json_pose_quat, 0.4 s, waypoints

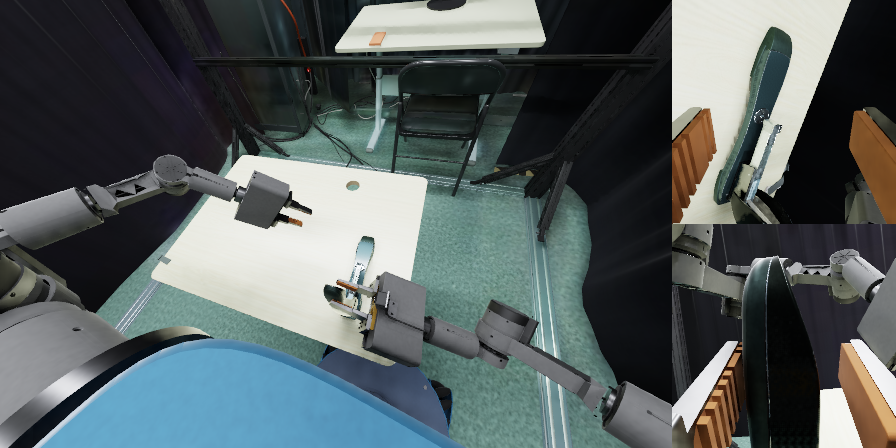R 271 125 216, -10 93 36, 98 15 -11, 32. L 424 310 160, 30 -68 -67, 41 -54 74, 46. Base. Head 27 60. Camera 184 26 625, 44 34 -83, 42 -90 -15
{"right": {"position": [0.271, 0.125, 0.216], "rotation": [0.645, -0.404, -0.398, -0.512], "gripper": 0.032}, "left": {"position": [0.424, 0.310, 0.160], "rotation": [0.405, 0.876, 0.257, 0.055], "gripper": 0.046}, "base": [0.000, 0.000, 0.000], "head": [0.469, 1.049]}

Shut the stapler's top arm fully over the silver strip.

{"right": {"position": [0.292, 0.127, 0.216], "rotation": [0.669, -0.440, -0.343, -0.490], "gripper": 0.031}, "left": {"gripper": 0.045}}
